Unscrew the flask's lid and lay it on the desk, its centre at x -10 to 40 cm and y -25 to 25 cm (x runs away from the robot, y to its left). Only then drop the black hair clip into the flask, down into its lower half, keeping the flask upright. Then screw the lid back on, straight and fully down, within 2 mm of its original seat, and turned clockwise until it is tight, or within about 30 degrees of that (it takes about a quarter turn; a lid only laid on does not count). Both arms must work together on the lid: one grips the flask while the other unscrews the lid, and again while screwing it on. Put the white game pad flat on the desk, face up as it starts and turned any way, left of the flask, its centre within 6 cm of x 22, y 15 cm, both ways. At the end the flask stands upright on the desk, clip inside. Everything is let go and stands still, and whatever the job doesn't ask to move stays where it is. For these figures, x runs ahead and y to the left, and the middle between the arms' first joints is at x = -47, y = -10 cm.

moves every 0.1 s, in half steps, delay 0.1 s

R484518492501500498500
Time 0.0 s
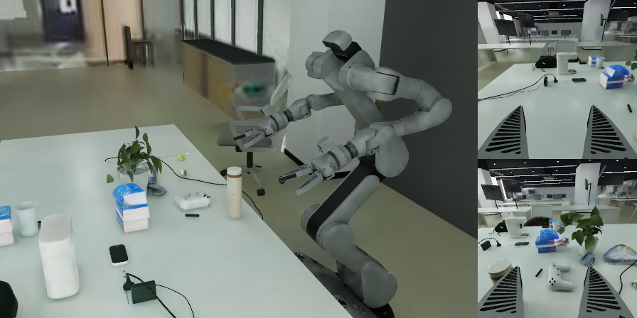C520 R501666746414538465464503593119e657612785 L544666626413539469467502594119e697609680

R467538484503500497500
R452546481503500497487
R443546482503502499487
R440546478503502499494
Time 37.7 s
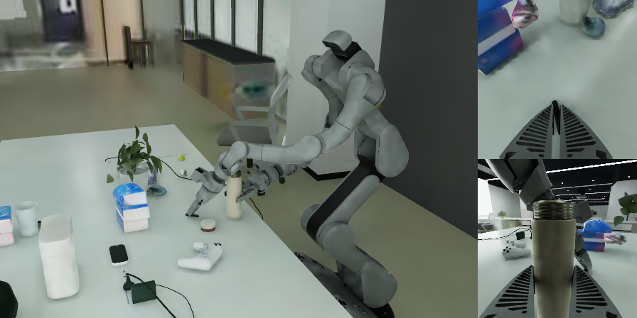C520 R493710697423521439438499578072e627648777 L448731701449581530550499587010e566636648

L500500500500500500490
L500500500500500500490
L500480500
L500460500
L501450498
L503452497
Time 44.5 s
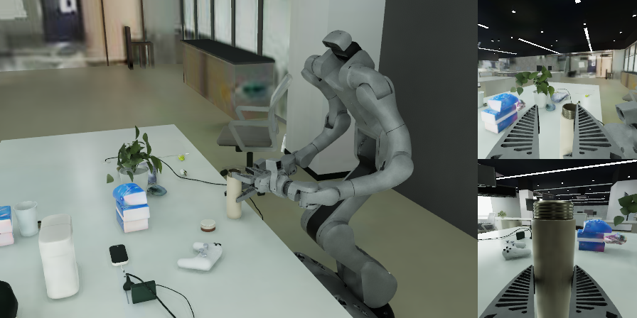C520 R493710697423521439438499578072e627648777 L501675680430505572572500570070e643646626

L468560465488490487510
L463562468488488487509
L463560472490488488505
L458558476490486486508
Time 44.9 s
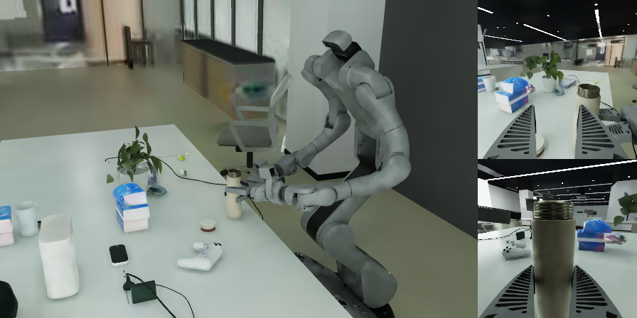C520 R493710697423521439438499578072e627648777 L494688673426519565566501575081e639647624

L452558481490484486508
L453554483490484488505
L453552489490484488500
L451554495490482486500
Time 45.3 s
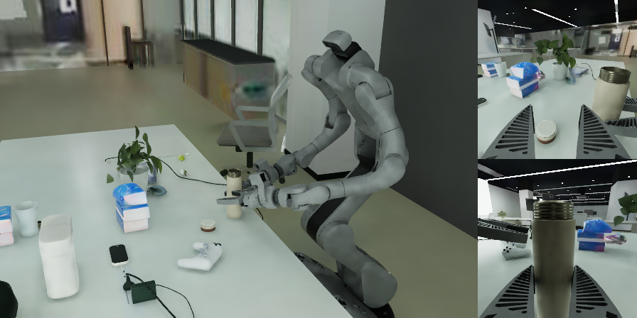C520 R493710697423521439438499578072e627648777 L485700671422530555558500582087e635649626

L452548498492482487500
L469526497496488492500
L477522500498492495500
L478530503496492494500
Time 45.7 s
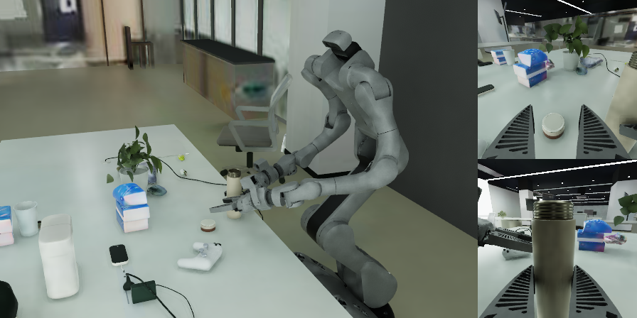C520 R493710697423521439438499578072e627648777 L479706671420537547551499586087e631651628

L480530501496492494500
L484524498496492494500
L487520500498494495500
L489516500497496497500
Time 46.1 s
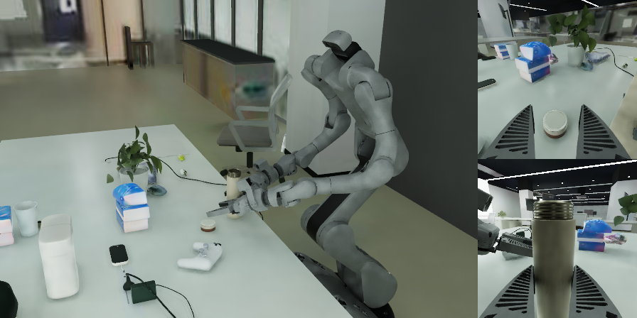C520 R493710697423521439438499578072e627648777 L475712672419541543547499589087e628653631

L492514497497496497500
L492514497
L492514497499496497500
L492512497
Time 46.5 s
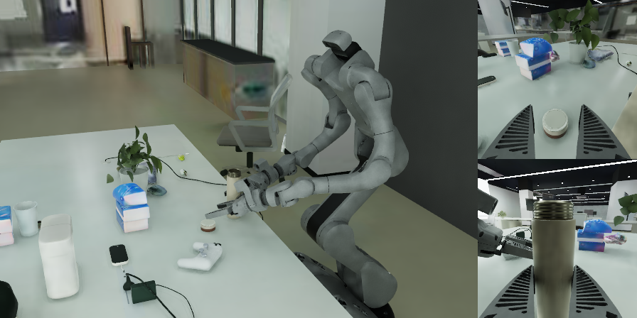C520 R493710697423521439438499578072e627648777 L474714672419542541545500589087e626653632

L494512498497496497500
L497508497
L497502497
L497502497
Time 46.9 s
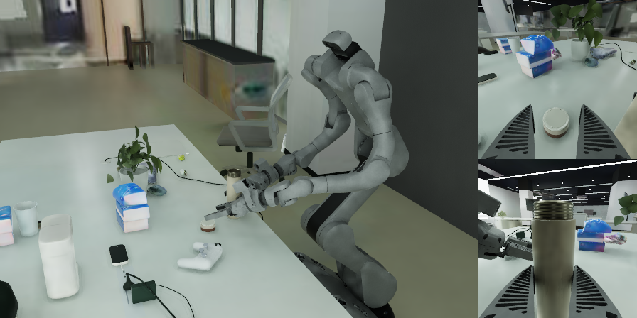C520 R493710697423521439438499578072e627648777 L473715673419544539544500590087e625654633

L499502497
L501504496
L499504496
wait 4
L495516502
L487532506
L477546511
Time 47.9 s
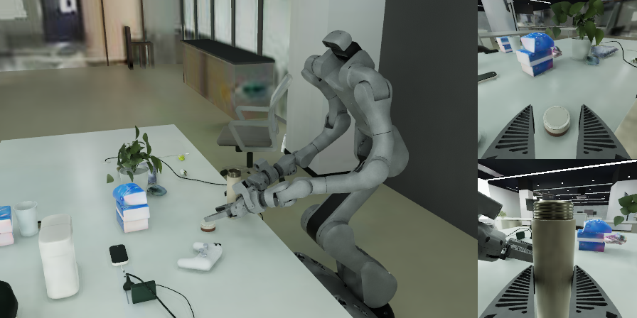C520 R493710697423521439438499578072e627648777 L472719673419545539543500590087e623654633

L471552511
L479530505
L482516502
L483518505
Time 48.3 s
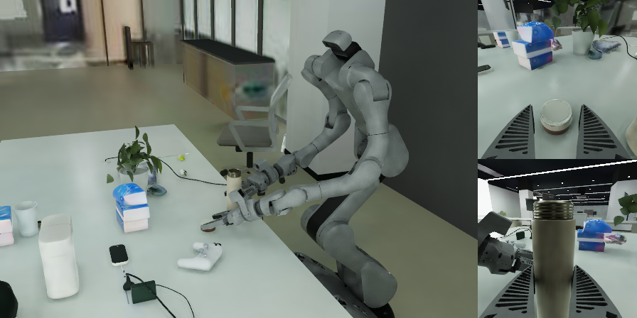C520 R493710697423521439438499578072e627648777 L469727674419545539543500590087e618655635

L490514505502500501460
L493500502501500503460
L497494503501502503460
L499494502500502500460
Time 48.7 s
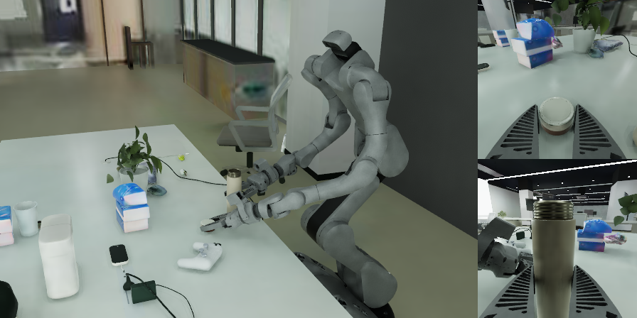C520 R493710697423521439438499578072e627648777 L468730674419544539543500590069e615655636

L499496502500500500460
L499498502500500500460
L499480502
L499458502
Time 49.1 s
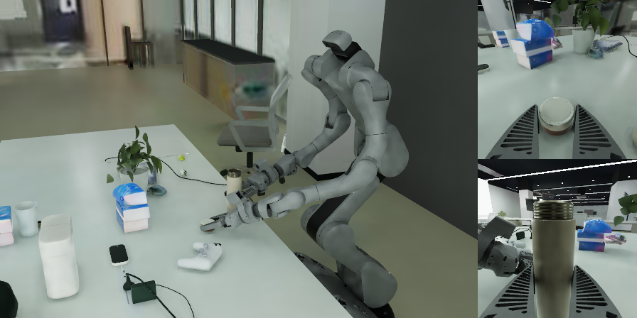C520 R493710697423521439438499578072e627648777 L467729675419544539543500590069e615655635

L501448498
L504452499
L504472499
L504492501
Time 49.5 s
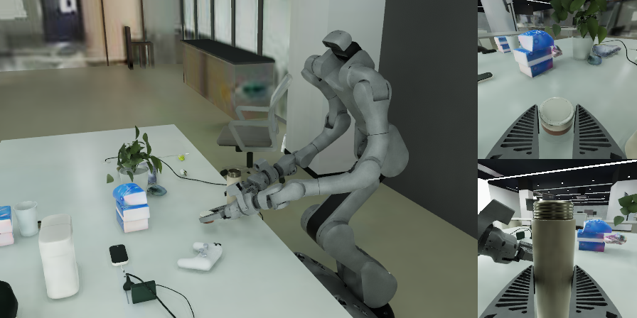C520 R493710697423521439438499578072e627648777 L467720675419544539543501590069e618655635

hold
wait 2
L502474501
L504448501502496501490
L511414504
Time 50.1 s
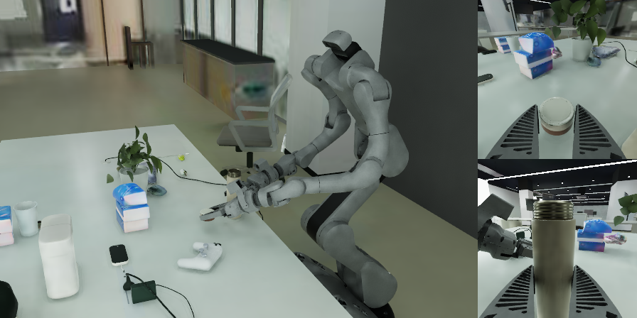C520 R493710697423521439438499578072e627648777 L467714675419544538543500590069e621655634

L519396507501496503490
L524386509501496503490
L529390515501494503490
L533390520501494503490
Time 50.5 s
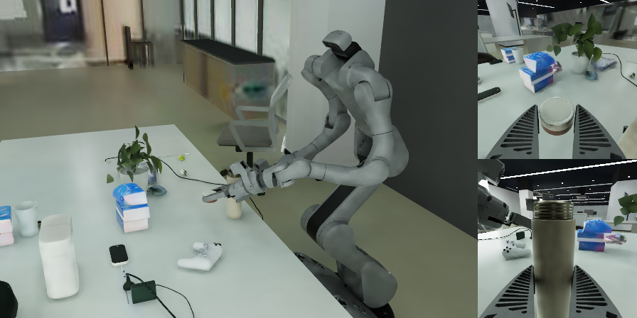C520 R493710697423521439438499578072e627648777 L471692677417542536540500592069e626655635

L535390525502494501490
L540396536500490500490
L546402544500486500490
L548438551500482500490
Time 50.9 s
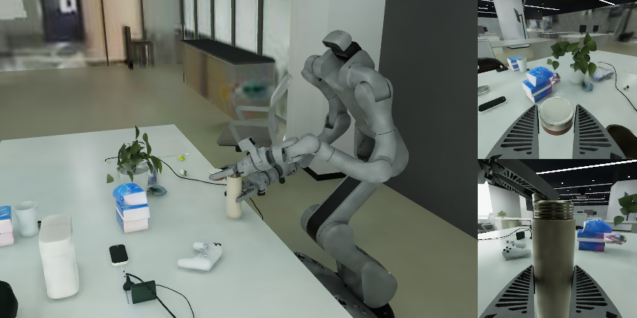C520 R493710697423521439438499578072e627648777 L478674682415542532535500594069e630656639

L544470550501480498490
L542488549501482496490
L526492528501488498490
L522504521501492498490
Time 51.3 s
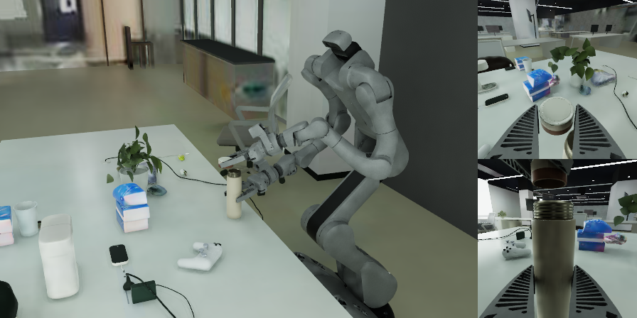C520 R493710697423521439438499578072e627648777 L487667694412543522524499597069e634659651

L523512519498492499490
L522512521498492499490
L516508514500494500490
L511504510
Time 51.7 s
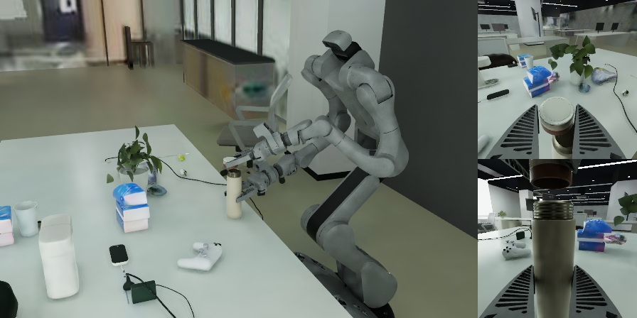C520 R493710697423521439438499578072e627648777 L491670698412544518520500598069e637659656

L510504508500496500490
L508504507e512500521
L507502505500496500490
L505502508
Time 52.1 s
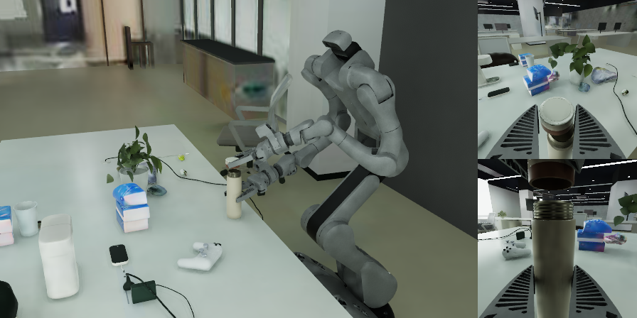C520 R493710697423521439438499578072e627648777 L493671700412544517518500598069e640659659

L504502506500496500490
L505504504
L504502501
hold
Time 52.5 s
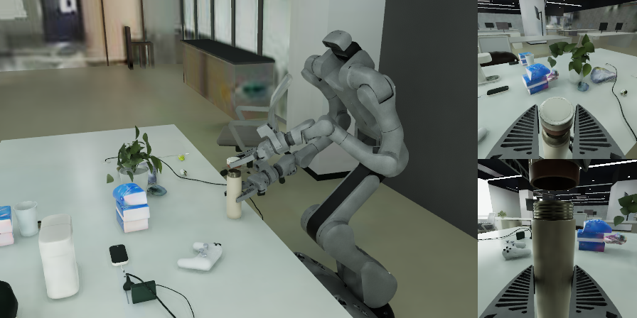C520 R493710697423521439438499578072e627648777 L494671702412544516517499599069e641658661

L498498495
L498498495
L498498495
hold
hold
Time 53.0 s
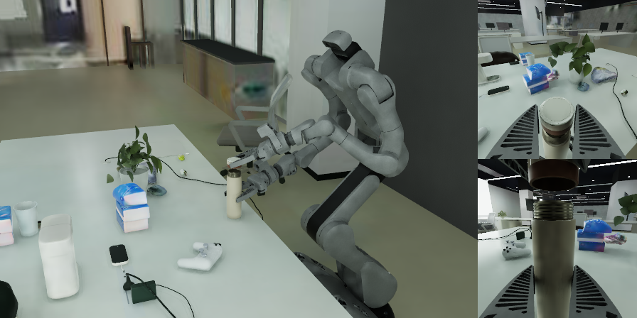C520 R493710697423521439438499578072e627648777 L494671702412544515517499599069e642658661

hold
L498506499
L494512500
L496526499
L500534500
L503536503
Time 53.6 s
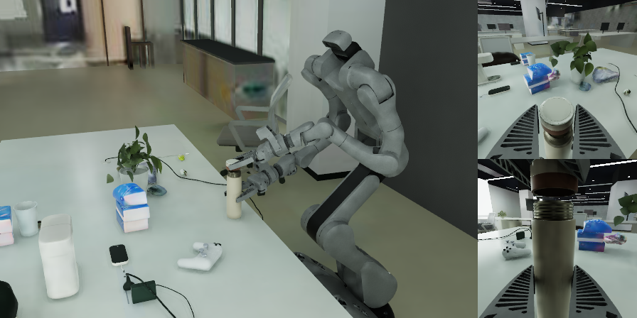C520 R493710697423521439438499578072e627648777 L493674701411543515516500599069e642658661

L505528504
L509536503
L512542502498500493490
L512546502498500493490
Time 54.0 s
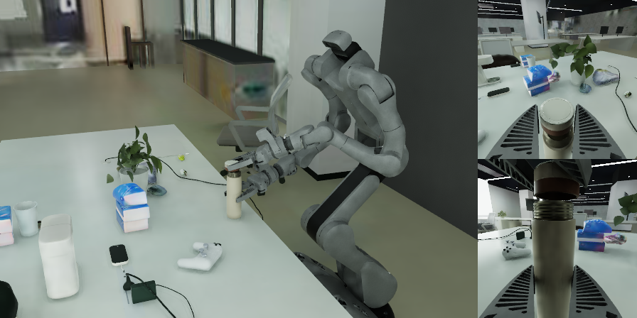C520 R493710697423521439438499578072e627648777 L492674701410541515516500599069e644658660

L513548500498500493490
L513550498499500491490
L516556497497500490490
L518560498498500489490
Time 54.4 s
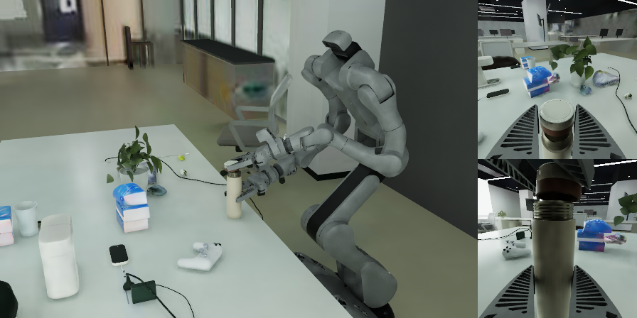C520 R493710697423521439438499578072e627648777 L491675702409539515516499599068e645657660

L518562498498502489490
L518562498498502489490
L518562498498500489490
L518562498498500489490
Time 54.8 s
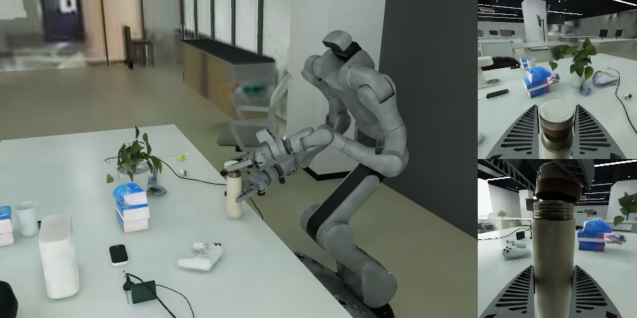C520 R493710697423521439438499578072e627648777 L491675702409538515516499599068e645657660

L518562498498500489490
L518560498496500488490
L518560498496500488490
L518560498498502489490
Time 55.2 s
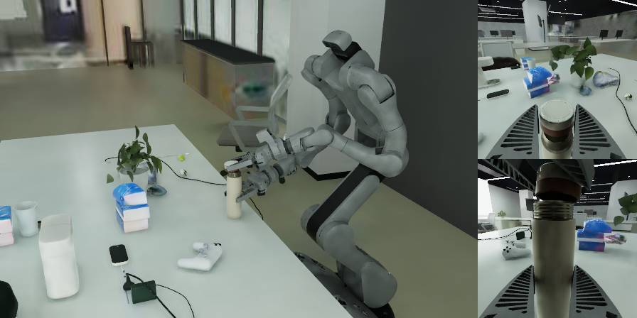C520 R493710697423521439438499578072e627648777 L491675702409538515516500599068e645657660

L518560498498502487490
L518560498497500486490
L520560499497500486490
L520560499496500488490
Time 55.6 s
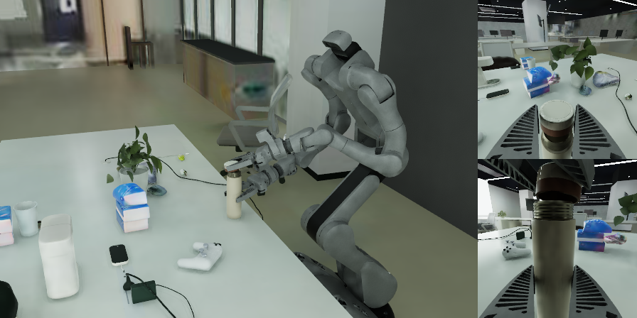C520 R493710697423521439438499578072e627648777 L491675702409539515516499599068e645657660

L520560499498502489490
L520560499498502489490
L500500500500500500490
hold
